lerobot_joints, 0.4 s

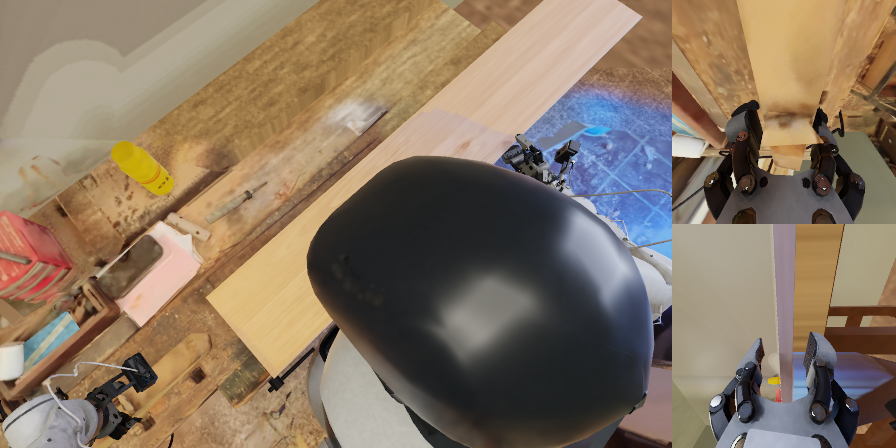R joints 37 55 -59 -75 73 -46 34, 157 -652 12, 95 -30 0, 0 0 -100, 58. L joints 120 30 -90 -97 57 -45 -5, 347 483 47, 3 0 -100, -100 2 -3, 64. Camera 118 73 951, 22 -21 -95, -70 -71 0
{"right_j1.pos": 36.7, "right_j2.pos": 55.4, "right_j3.pos": -59.5, "right_j4.pos": -75.0, "right_j5.pos": 72.9, "right_j6.pos": -46.0, "right_j7.pos": 34.3, "right_grip.pos": 48, "left_j1.pos": 120.4, "left_j2.pos": 29.6, "left_j3.pos": -89.8, "left_j4.pos": -96.7, "left_j5.pos": 57.1, "left_j6.pos": -45.4, "left_j7.pos": -4.6, "left_grip.pos": 53}

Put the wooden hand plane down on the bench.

{"right_j1.pos": 37.0, "right_j2.pos": 59.6, "right_j3.pos": -56.7, "right_j4.pos": -75.3, "right_j5.pos": 71.4, "right_j6.pos": -44.9, "right_j7.pos": 37.2, "right_grip.pos": 49, "left_j1.pos": 120.7, "left_j2.pos": 29.4, "left_j3.pos": -90.3, "left_j4.pos": -96.5, "left_j5.pos": 57.1, "left_j6.pos": -44.8, "left_j7.pos": -4.7, "left_grip.pos": 75}
